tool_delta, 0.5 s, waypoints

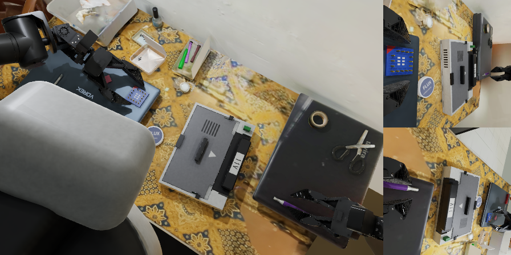R 258 889 101, -69 63 35, 33 -16 93, 24. L -163 925 418, 75 48 -46, -51 -2 -86, 66. Camera 977, 0 95 32, 100 0 0

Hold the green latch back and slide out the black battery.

R551528553530463429513 L590468601505473498488
